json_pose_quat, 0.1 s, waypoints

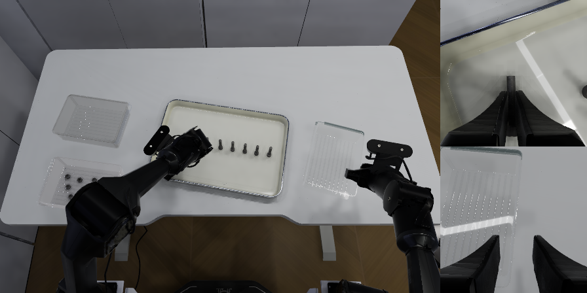R 279 -356 121, 56 -12 -82, -21 -98 0, 29. L 352 134 20, 21 35 -91, 86 -51 1, 6. Camera -14 -14 869, 44 2 -90, 1 -100 -2
{"right": {"position": [0.279, -0.356, 0.121], "rotation": [0.031, 0.949, -0.099, 0.297], "gripper": 0.029}, "left": {"position": [0.352, 0.134, 0.020], "rotation": [0.101, -0.849, -0.486, -0.184], "gripper": 0.006}}

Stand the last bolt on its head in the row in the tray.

{"right": {"position": [0.280, -0.356, 0.121], "rotation": [0.036, 0.950, -0.095, 0.296], "gripper": 0.030}, "left": {"position": [0.351, 0.136, 0.020], "rotation": [0.103, -0.847, -0.488, -0.184], "gripper": 0.022}}
